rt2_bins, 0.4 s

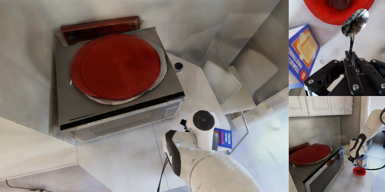R 547 -138 99, 17 -18 -97, 52 85 -6, 10. Camera 344 131 923, 45 -3 -89, -7 -100 0

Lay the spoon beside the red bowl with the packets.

0 112 162 124 129 128 129 255
